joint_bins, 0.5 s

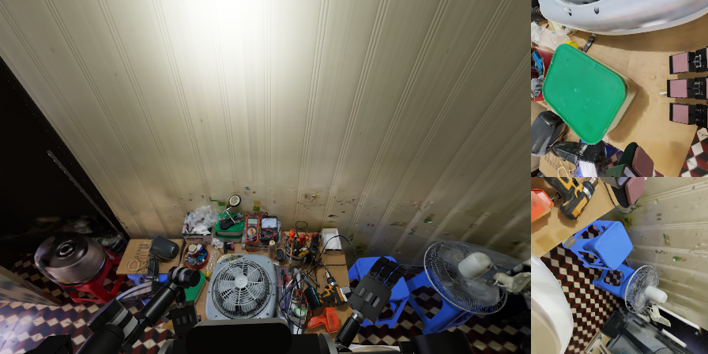R joints 95 -78 -132 -109 -91 86 63, 350 -470 397, 93 2 -37, 1 -100 -2, 117, tips -37 85 167, 68 210 227, 65 238 202, 64 257 170. L joints 40 86 144 38 116 104 142, 376 391 80, -14 77 -62, 4 63 77, 71, tips -27 -97 158, -15 -171 180, -22 -191 154, -21 -210 126. Camera -48 -41 1521, 69 -2 -73, -4 -100 -1

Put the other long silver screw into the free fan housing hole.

128 128 128 128 128 128 128 255 128 128 128 128 128 128 128 128 128 128 128 128 135 126 115 136 132 126 111 146 128 128 128 128 128 128 128 128 128 128 128 128
